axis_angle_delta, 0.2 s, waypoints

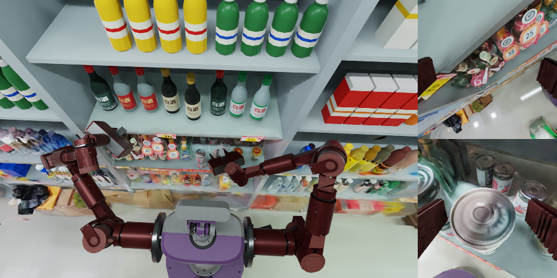R 442 -49 151, 73 34 -60, 42 -91 0, 72. L 378 373 381, 57 0 -82, -52 -77 -37, 92. Camera -116 -22 1194, 53 2 -85, 5 -100 1

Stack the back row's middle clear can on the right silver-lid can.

right position: -1.1 -0.5 2.2; rotation: 0.46 -0.11 0.88 0.3; gripper: 7.2
left rotation: 0.85 0.49 0.20 0.1
